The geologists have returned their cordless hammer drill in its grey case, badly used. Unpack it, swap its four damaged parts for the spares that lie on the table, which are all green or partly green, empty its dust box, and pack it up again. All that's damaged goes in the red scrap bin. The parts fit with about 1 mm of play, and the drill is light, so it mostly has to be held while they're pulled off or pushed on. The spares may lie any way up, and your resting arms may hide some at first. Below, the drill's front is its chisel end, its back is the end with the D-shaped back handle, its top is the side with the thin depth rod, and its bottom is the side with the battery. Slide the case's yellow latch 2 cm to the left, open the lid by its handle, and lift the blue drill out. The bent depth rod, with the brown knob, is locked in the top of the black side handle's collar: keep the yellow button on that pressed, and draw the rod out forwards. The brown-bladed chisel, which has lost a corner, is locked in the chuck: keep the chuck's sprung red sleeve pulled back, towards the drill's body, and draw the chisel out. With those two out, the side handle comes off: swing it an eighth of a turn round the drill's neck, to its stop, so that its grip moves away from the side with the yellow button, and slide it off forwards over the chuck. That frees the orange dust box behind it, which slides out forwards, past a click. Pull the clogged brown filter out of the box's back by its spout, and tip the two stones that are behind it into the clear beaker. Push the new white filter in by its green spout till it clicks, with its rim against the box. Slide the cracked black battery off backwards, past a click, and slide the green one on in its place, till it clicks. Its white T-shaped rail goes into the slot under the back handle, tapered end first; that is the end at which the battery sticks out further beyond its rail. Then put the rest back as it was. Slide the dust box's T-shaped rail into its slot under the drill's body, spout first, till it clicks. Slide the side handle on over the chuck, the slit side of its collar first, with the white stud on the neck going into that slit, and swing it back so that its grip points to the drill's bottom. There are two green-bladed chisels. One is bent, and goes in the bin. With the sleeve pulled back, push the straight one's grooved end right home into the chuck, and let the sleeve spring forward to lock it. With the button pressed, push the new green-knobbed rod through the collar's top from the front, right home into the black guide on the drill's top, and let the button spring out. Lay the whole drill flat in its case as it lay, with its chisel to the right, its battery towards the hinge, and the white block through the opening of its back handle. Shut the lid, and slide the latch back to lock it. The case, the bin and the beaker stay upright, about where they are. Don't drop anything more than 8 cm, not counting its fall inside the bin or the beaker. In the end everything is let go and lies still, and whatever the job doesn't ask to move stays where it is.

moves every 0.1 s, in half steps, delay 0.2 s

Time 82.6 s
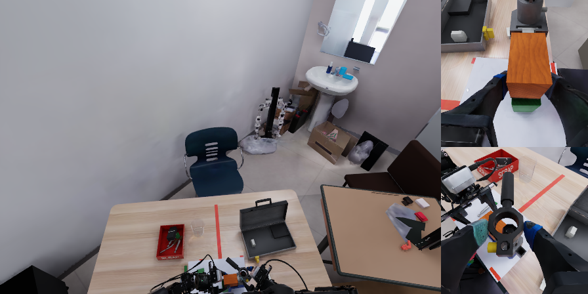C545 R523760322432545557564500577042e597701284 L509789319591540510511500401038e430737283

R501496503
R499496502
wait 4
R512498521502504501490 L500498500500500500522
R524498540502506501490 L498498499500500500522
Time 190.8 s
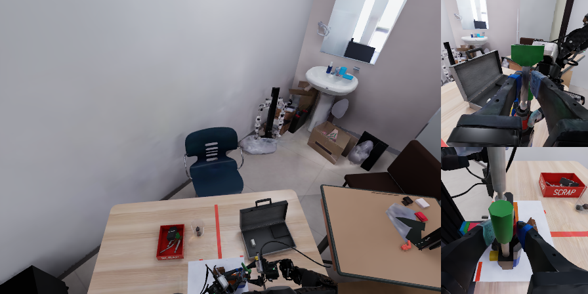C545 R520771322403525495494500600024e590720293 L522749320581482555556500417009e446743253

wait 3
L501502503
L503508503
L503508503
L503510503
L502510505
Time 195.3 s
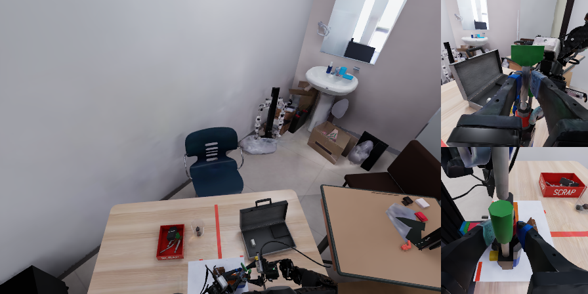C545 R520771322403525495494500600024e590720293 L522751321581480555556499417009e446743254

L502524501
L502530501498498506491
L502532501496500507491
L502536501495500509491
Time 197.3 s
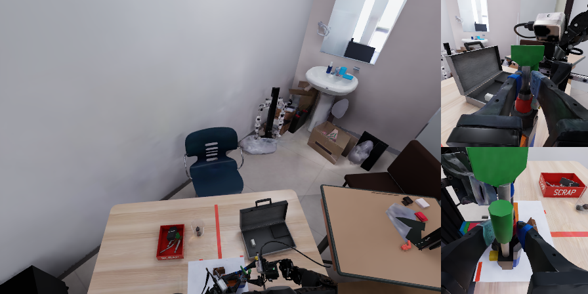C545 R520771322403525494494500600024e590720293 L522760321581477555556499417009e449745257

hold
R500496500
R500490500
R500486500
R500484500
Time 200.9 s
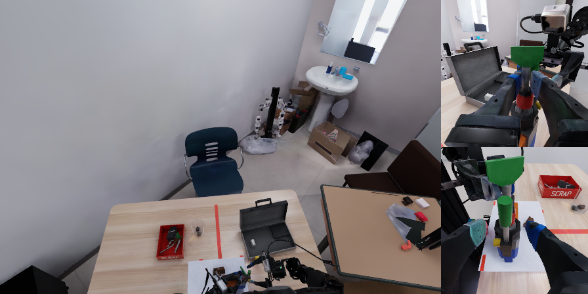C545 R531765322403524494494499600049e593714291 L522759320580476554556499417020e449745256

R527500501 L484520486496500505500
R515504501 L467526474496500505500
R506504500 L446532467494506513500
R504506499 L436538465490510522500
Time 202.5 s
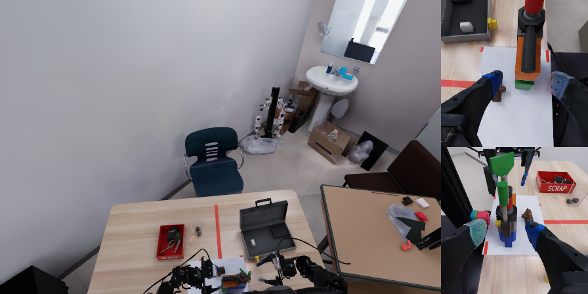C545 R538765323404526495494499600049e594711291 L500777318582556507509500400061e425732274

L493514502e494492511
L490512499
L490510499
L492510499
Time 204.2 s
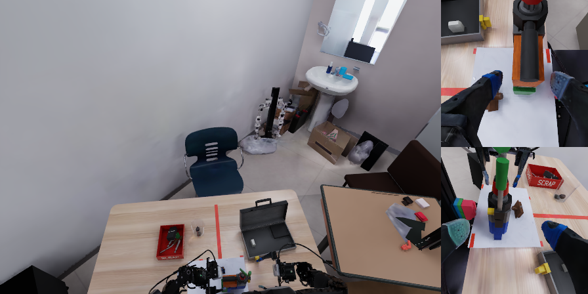C545 R538772323405531509503479598091e594712289 L505784318582558503504499400061e429736278

R493532508552532490500 L535516502
R493516508554532489500 L532512500
R493496508554530491500 L518506502501500498460e502496526
R488488504551528494500 L509500503501500498460e493488527
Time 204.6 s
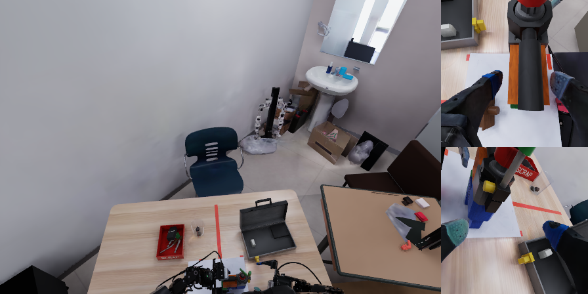C545 R538781324413529540518444581093e592717285 L511788318582557502503499400061e432738283

R479488512537520496500e486530466 L501496503503502499472
R468494521524514498500e481534468 L499498502503500499483
R469496529512510502500 L500498500501500498483
R469498528505504504500 L500498500501500498483
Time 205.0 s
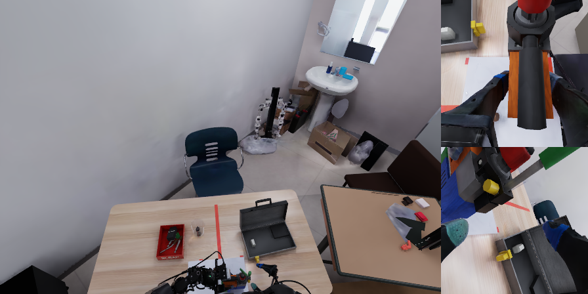C545 R535780326422519560524421556093e591722280 L513788318582557502503499400038e432738286

R482498517 Le496494511
R489496509 Le497494509
R493496502 L503478499
R493496502 L503458499
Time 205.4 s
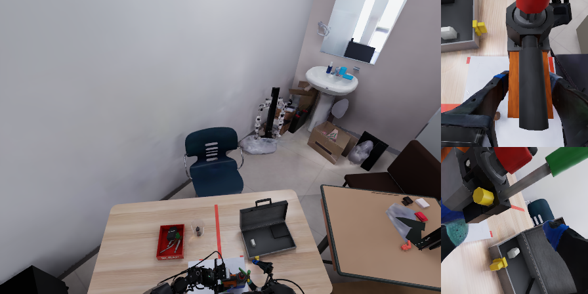C545 R531780329424516563526419552093e588725279 L513788319582557503503500400038e431737286

R494496500e494508479 L488456511489496507490
R496496501e493508477 L477456530480488510490
L471466549474482514490
L469478555468480519490
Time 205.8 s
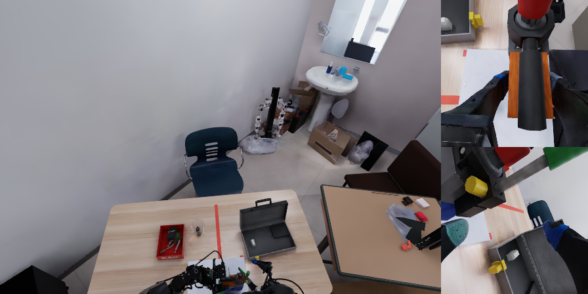C545 R530780330424515563527419552093e588726278 L508785319577564499508490401038e429734288

L501488558467480523490e527492564
L543488561468478521490e556506578
Re493506477 L581484555470482515490
Re491508476 L589490549471484516490
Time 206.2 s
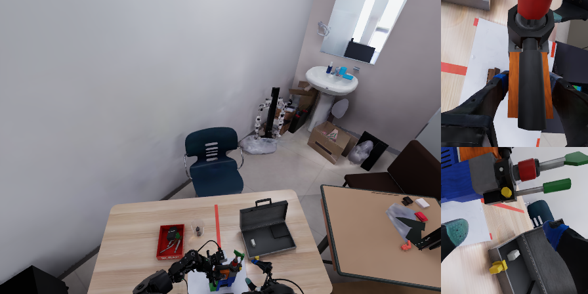C545 R530780330424515563527419552093e587727276 L505784328566575494524472407038e432733296

L571492541478486514490
L551490530485490507490
L524494517492494504490
L512492508e515502505
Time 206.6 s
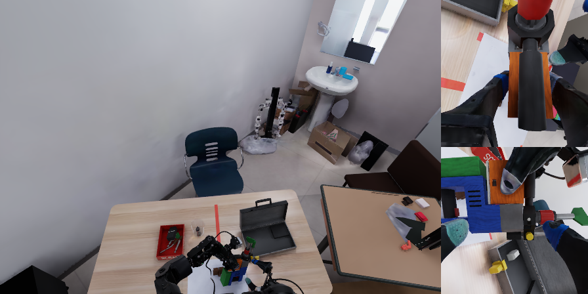C545 R530780330424515563527419552093e586727274 L519784337557581486538459417038e448735308

L508490503
L512488502
L513488500
L510490501
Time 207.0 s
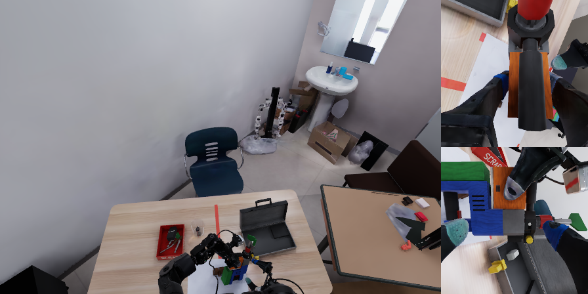C545 R530780330424515563527419552093e586727274 L519784338556582486540459419038e450735309

L508492503
L506492502
L506494500
hold
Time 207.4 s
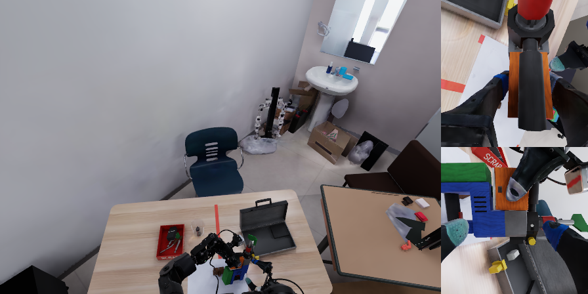C545 R530780330424515563527419552093e586727274 L520784338557581486540458419038e451735310

hold
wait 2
R493502502501498498500
R485504506
R480506508
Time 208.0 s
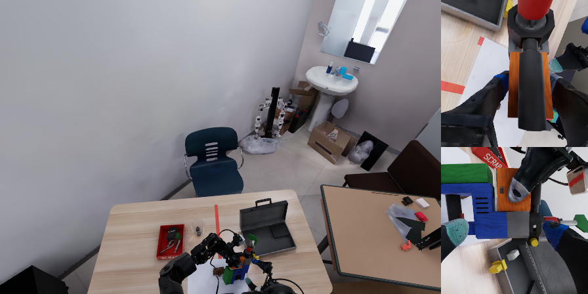C545 R530780329423516562526419552093e586728274 L521783338557581486540458418038e451735310

R480506510501500498500
R483506507
R486506510501498498500e486514491
R492504506e489510488
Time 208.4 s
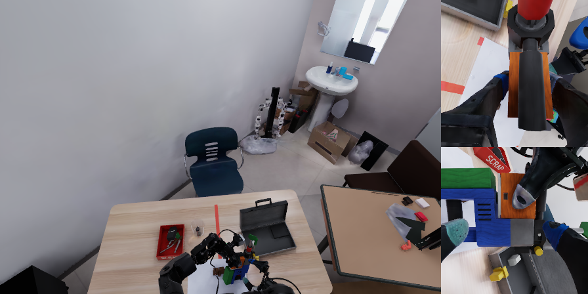C545 R526781331423516562525418552093e585730274 L521783338557581486540458418038e451735310

R502500507
R504502499
hold
hold
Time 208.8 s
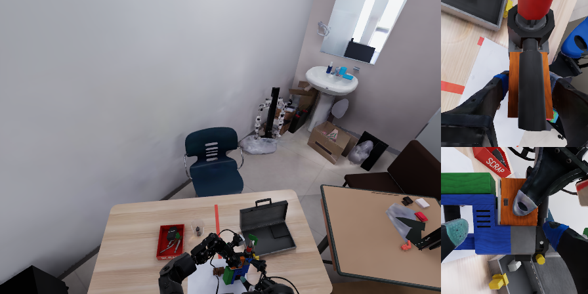C545 R524781331422515561525418552093e583731273 L521783338557581486540458418038e451735310

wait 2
R496502507
R487504513
R482506515
R480504516
R483506513
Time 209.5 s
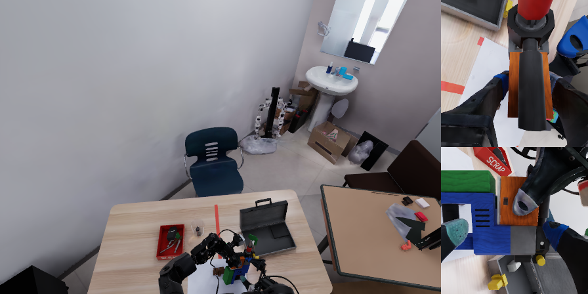C545 R523782333423516561524418552093e582732274 L521783338557581486540458418038e451735310

R485504512
R491504508498502499472
R495502502498502499472
R497500503500500500482
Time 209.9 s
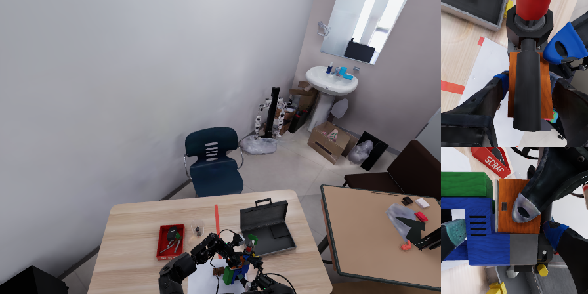C545 R521782335423516561524418552084e581734275 L521783338557581486540458418038e451735310

R497502501500500500482
R497500501500500500482e494504492
hold
hold
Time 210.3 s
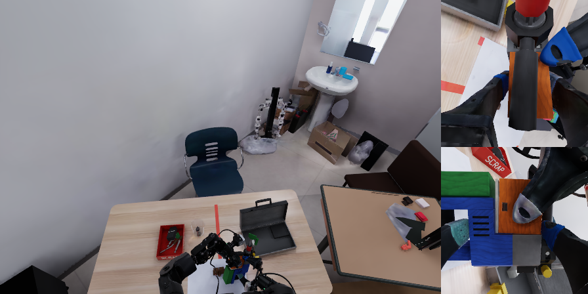C545 R521783335423517561524418552084e581734274 L520783338557581487540458418038e451735310

hold
hold
L500500500498500499525
L500498500498502499525
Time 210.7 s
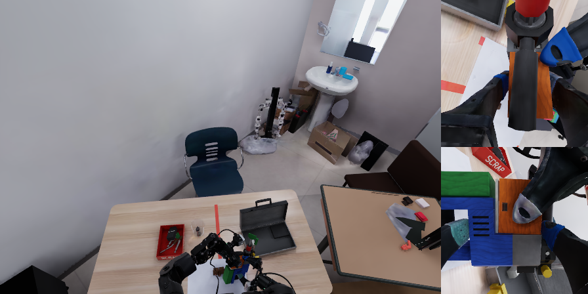C545 R520783335423517561524418552084e580734274 L520783338557581487540458418038e451735310

L497500501500502500518
R501490504 L488510504502498507500
R500488506 L477494505500498506500
R499492504 L466478505
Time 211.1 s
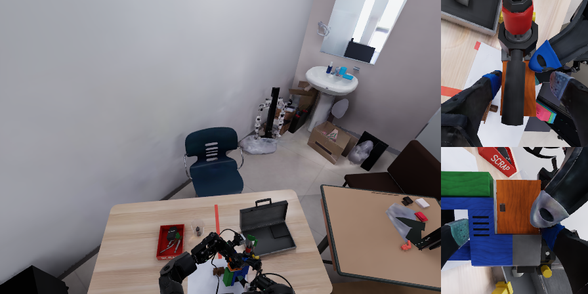C545 R520784334423519560522419554084e580735274 L522781338560579485537456418060e450735310

R499494504 L451462513502498507500
R499496504 L445452513502498507500
R499496502 L452460511e472490495
L461474510501498504500e481494494
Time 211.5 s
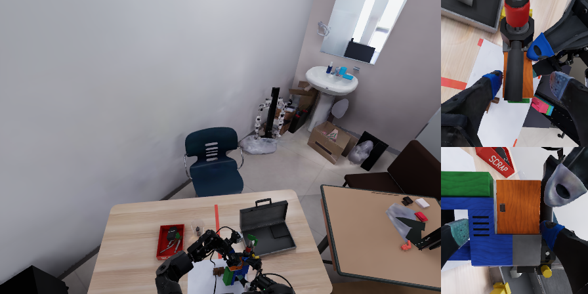C545 R520784334423518561523418553084e580734273 L517773339560579485537456418060e447733310

R518490510491510501490 L477492505
R535482521482518504490 L482506502499498508500
R559474531471528505490 L487510502500498506500
R571470535465534505490 L487510500498498506500
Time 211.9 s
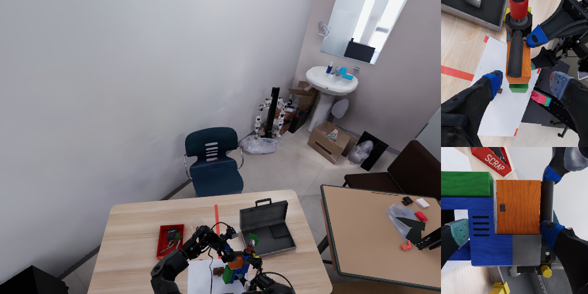C545 R522782336425519564527421555084e581733273 L514768340560579486537457418060e444731310

R573466533465534505490 L482522496509506510467
R571464535464532507490e533450490 L477536494521514513467
R569464534462532506490e529450495 L475548485533528515479
R569464534464534507490 L474562476540538518500
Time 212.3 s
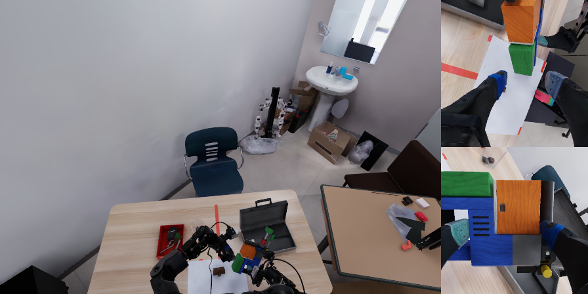C545 R539775345444535575549440564084e589723272 L512770341557582491535466413032e443732309

R559472533465532505490 L472568471546542520500
R550484532463532504490 L472570469550544521500
R536498531462532506490 L473568468550546521500
R526508534465532505490 L474564466548546521500
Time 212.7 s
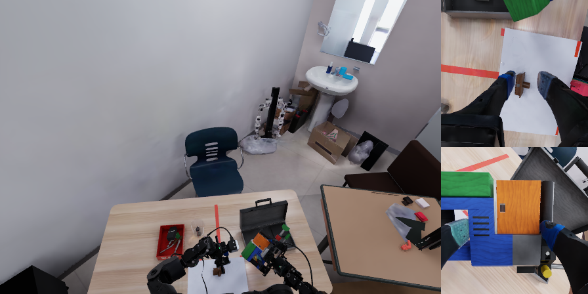C545 R552770353463553577569461560084e592717273 L507782338545589507511503401028e439733305

R513516536466532507490 L471554467548544521500
R507524536466532507490 L472544465546544520500e477514450
R507532534462532506490 L473530468544542519500e478512446
R511532536462534506490 L474522466542538519500
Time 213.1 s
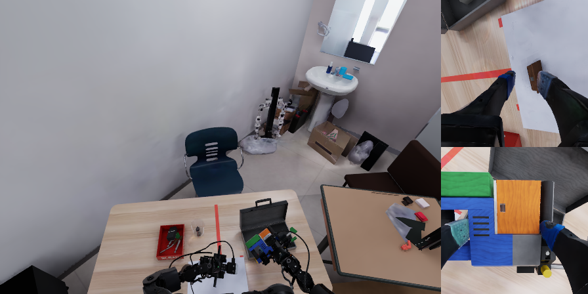C545 R556773359477568570583477550084e591721277 L503790335538589526480535408028e435734299

R512530538464536507490 L476516473545538517500
R512534538462536506490 L475514475543538517500
R506546544472526503490 L474516470540538518500e479496457
R502556551483516501490 L476516473541536516500e481500449
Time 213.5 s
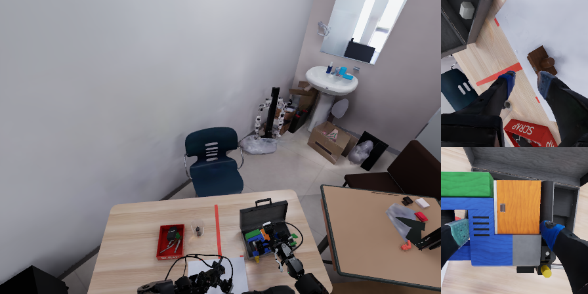C545 R558780367490585552596495528084e582731288 L498793330538580546448560439028e430734291

R500552538490506499490 L482528477530526512500
R503542528494500498490 L484536492523518512500
R504522514 L492542504514510509500
R507508504 L501544503
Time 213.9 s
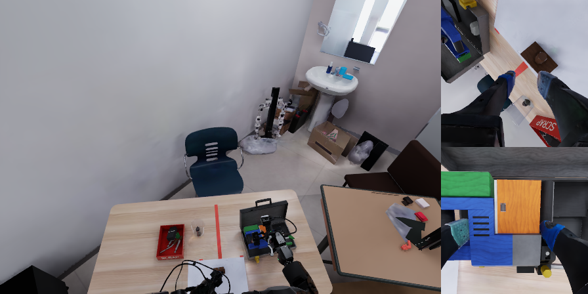C545 R556789375491588546598500520084e575736297 L495796328542570558433567468028e429735285

R505504498498496495490 L504528501e514518484
R505502498498496495490 L496514499e506510481
R505504498 L494508498
R505504498 L494506498
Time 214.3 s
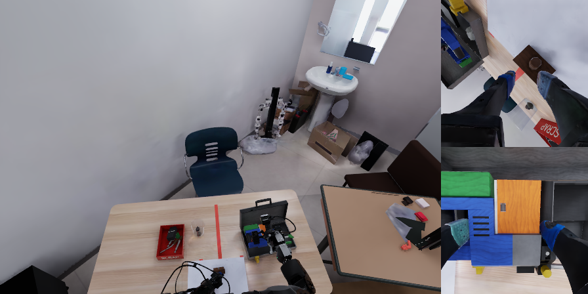C545 R557790376492588546598499519084e573736299 L497802327543570557432567469028e431737284

R503502497 L496504499
L497504497
L496504499
hold
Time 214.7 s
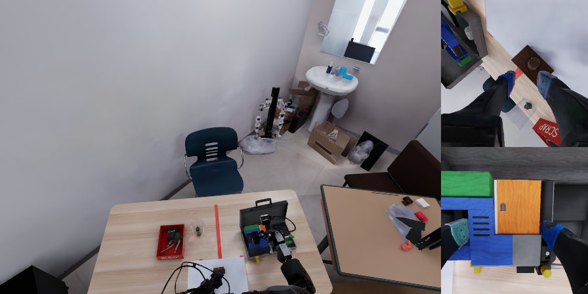C545 R557790376493589545598498520084e573736299 L496802328543570557432566470028e431737283

hold
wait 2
R500506500
R499512502
R503514503501500498490
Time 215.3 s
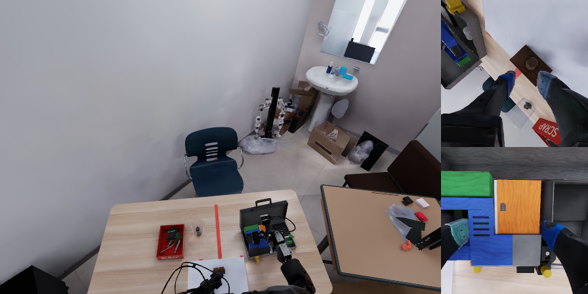C545 R557790376493589545598497521084e573736299 L496802328542570557431566470028e431737283

R503514503
R502512505503502497490
R502510505
R501512503
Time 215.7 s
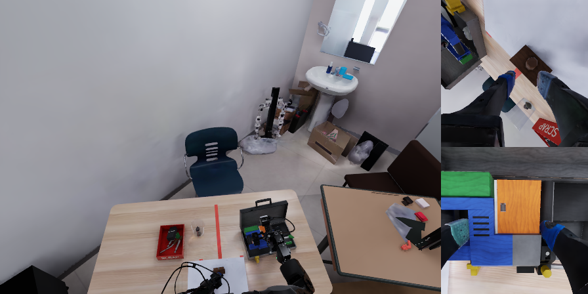C545 R558793375494589545598496522084e573736299 L496802328542570557431566470028e431737283

R503514503
R503512503
R501512503
R501514503
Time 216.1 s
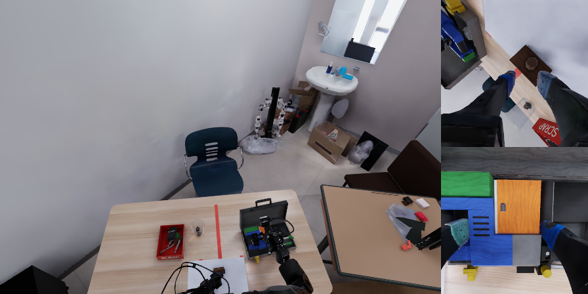C545 R558795376495589546598495521084e572737300 L496802328542570557431566470028e431737283

R503512503
R501512503
R503512503
R501512503
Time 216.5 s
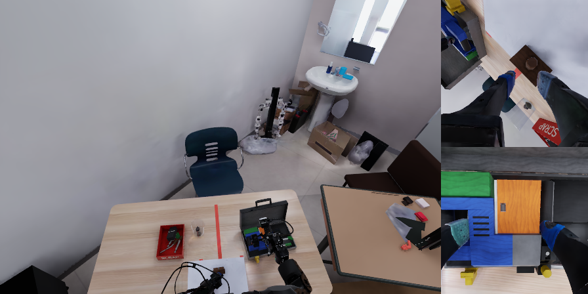C545 R558798375495589545598495521084e571737300 L496802328542570557431566470028e431737283

R502514501
R501514503
R501510503
R502512501
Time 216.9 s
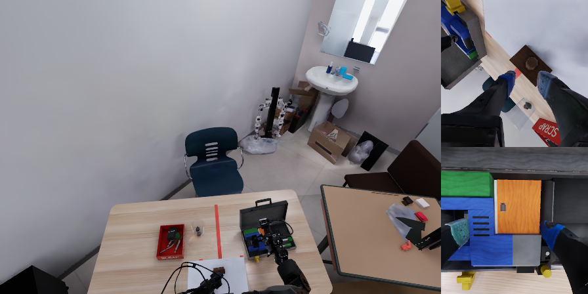C545 R558800375495589546598495521084e570738300 L496802328542570557431566470028e431737283

R502512501
R502512501
R503512499
R503514499
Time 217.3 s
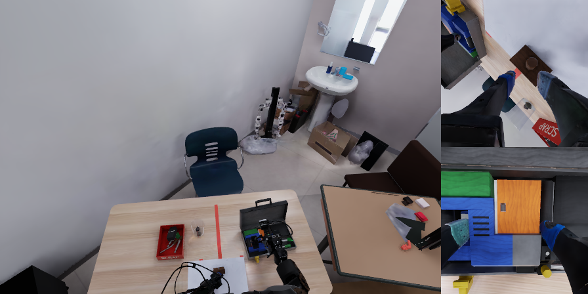C545 R558803375495589546598495521084e569738300 L496802328542570557431566470028e431737283

R503512499
R504512495
R503516492
R500500500
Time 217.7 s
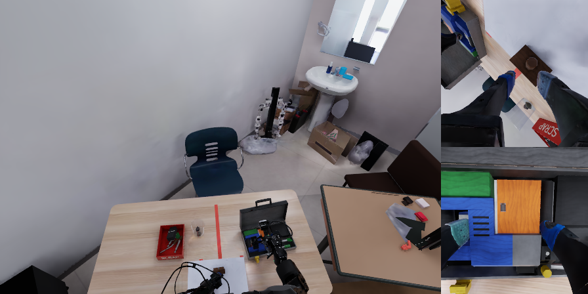C545 R558803375494588547598495521084e568738301 L496802328542570557431566470028e431737283

R500500500500500500490
hold
R503504499
R503504499
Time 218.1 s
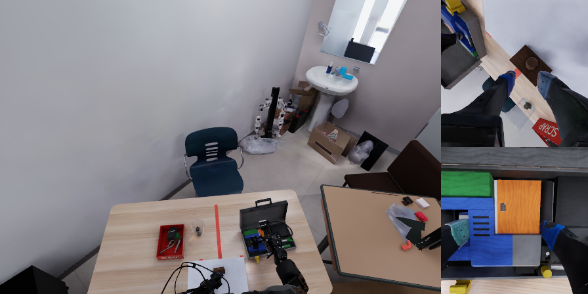C545 R558804376494588547598496521084e568738301 L496802328542570557431566470028e431737283

R503502497500500500514 L501512498500502500500
R503502497500500500510 L499524497
R501502496500500500508 L507528504500504500500
R500502494 L513526511e524522485
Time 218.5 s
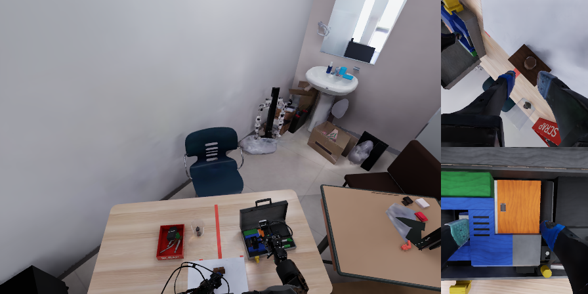C545 R557803376493588548598496522092e568738300 L495804328542570558431566470028e432738282

R501482485 L516520514e526524479
R505464474 L509518516
R508444484503490491500 L505512510498498499477
R505432498510478482500 L502504505501500498477
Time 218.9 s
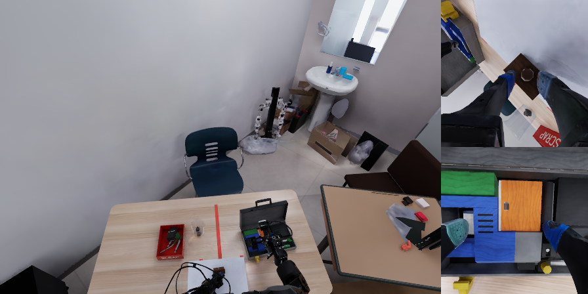C545 R558800374494588547597495522092e571738299 L498809330543570557430566471028e435741281

R502430520519462470460 L503500503501500498488
R503434535522450461460 L502500501500500500491e505504487
R500436544523444457460 L502500501500500500491e505506487
R502430549526444456469 L502500501498498499491
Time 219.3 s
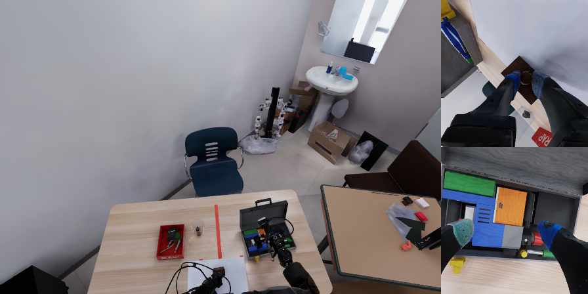C545 R558787377498584555587474543060e577734297 L498809331544570557430566472015e436742281

R503432547525444458481
R501432547525444458493
R503432546524444455500 L503480499
R502432545524444455500 L503460499
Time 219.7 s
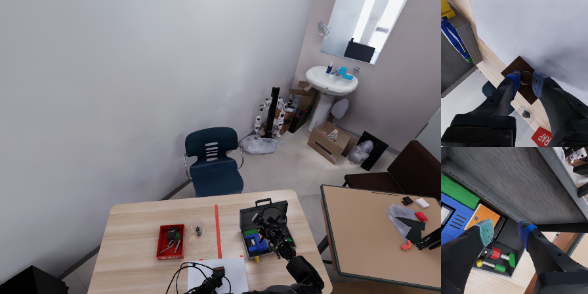C545 R558773387497573569551442563030e581727301 L498809330543570557431566471015e436742279

R504434544525446458500 L487442506
R508436545522448459500 L472438514501502503490
R511458542516462465500 L440450526500506506490
R509472541513472475500 L419458540500510506490
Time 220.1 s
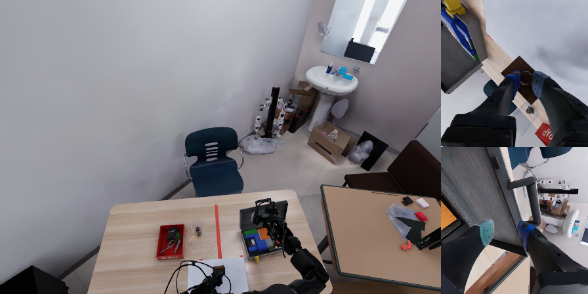C545 R556759396487562578503422563030e583721305 L496801330543572555430565470015e432738279

R503502535506486487500 L391462554502510511490
R497518533 L384460555502510511490
R497518520 L384460560501510511490
R504506508 L382464561500510513490
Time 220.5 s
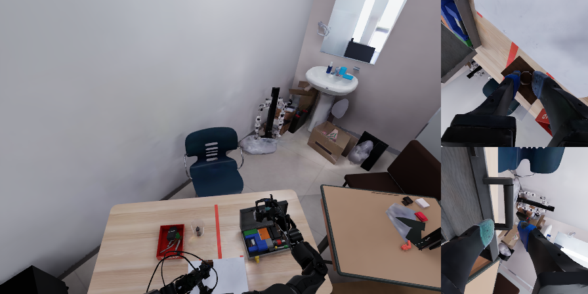C545 R557758403484559579487419557030e582719310 L478795337543575550424560474015e422728281

R506500502 L377472568499508516490
L377476570496506518490
L381480576494504517490
L379484577494504519490
